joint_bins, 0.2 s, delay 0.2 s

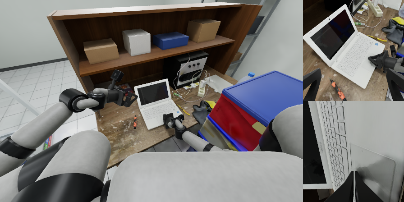R joints 0 18 -38 -84 108 -17 11, 541 -40 35, 80 24 -55, -53 -16 -83, 1. L joints 26 73 36 -149 79 39 -7, 467 171 334, 65 -57 -50, -61 -78 10, 88. Torso joints 720. Base. Camera 62 60 699, 70 0 -72, 0 -100 0

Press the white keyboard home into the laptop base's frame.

122 141 109 119 143 114 128 70 128 128 128 128 128 128 128 254 128 128 128 128
